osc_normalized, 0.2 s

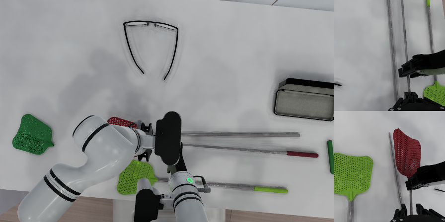R 327 4 72, 43 18 -88, 90 -14 41, 28. L 334 54 82, -16 -16 -97, -99 7 15, 8. Camera 454 -5 860, -5 2 -100, 1 -100 -2

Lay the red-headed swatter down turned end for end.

[-0.042, -0.133, 0.036, 0.003, -0.001, 0.013, 0.09, 0.006, 0.013, 0.000, 0.011, -0.001, 0.004, 1.00]
